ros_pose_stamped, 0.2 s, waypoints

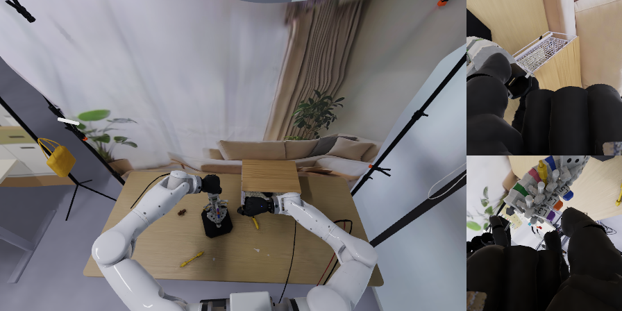R 450 -24 311, 2 55 -83, -12 -83 -55, 17, tips 5 -132 204, 13 -150 195, -20 -127 106, -7 -125 94, 13 -116 90. L 559 126 352, 34 9 -94, 27 -96 1, 29, tips -18 134 207, 1 167 201, -19 130 105, -5 128 94, 12 123 87. Camera -52 61 1270, 67 -4 -74, -5 -100 1
right_pose: {position: {x: 0.4498, y: -0.0240, z: 0.3109}, orientation: {x: -0.956, y: 0.060, z: 0.010, w: 0.287}}
right_gripper: {position: 0.0166}
right_thumb: {thumb_x: 0.0049, thumb_y: -0.1324, thumb_z: 0.2042}
right_index: {index_x: 0.0127, index_y: -0.1505, index_z: 0.1946}
right_middle: {middle_x: -0.0202, middle_y: -0.1274, middle_z: 0.1063}
right_ring: {ring_x: -0.0066, ring_y: -0.1251, ring_z: 0.0943}
right_little: {little_x: 0.0135, little_y: -0.1160, little_z: 0.0897}
left_pose: {position: {x: 0.5595, y: 0.1256, z: 0.3521}, orientation: {x: -0.974, y: -0.136, z: -0.178, w: 0.022}}
left_gripper: {position: 0.0286}
left_thumb: {thumb_x: -0.0179, thumb_y: 0.1335, thumb_z: 0.2069}
left_index: {index_x: 0.0006, index_y: 0.1674, index_z: 0.2012}
left_middle: {middle_x: -0.0192, middle_y: 0.1298, middle_z: 0.1053}
left_ring: {ring_x: -0.0046, ring_y: 0.1284, ring_z: 0.0939}
left_little: {little_x: 0.0120, little_y: 0.1226, little_z: 0.0875}

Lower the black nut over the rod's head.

right_pose: {position: {x: 0.4498, y: -0.0239, z: 0.3108}, orientation: {x: -0.957, y: 0.062, z: 0.007, w: 0.284}}
right_gripper: {position: 0.0191}
right_thumb: {thumb_x: 0.0057, thumb_y: -0.1328, thumb_z: 0.2038}
right_index: {index_x: 0.0129, index_y: -0.1495, index_z: 0.1940}
left_pose: {position: {x: 0.5603, y: 0.1249, z: 0.3447}, orientation: {x: -0.973, y: -0.143, z: -0.179, w: 0.020}}
left_gripper: {position: 0.0150}
left_thumb: {thumb_x: -0.0185, thumb_y: 0.1333, thumb_z: 0.2070}
left_index: {index_x: 0.0002, index_y: 0.1681, index_z: 0.2016}
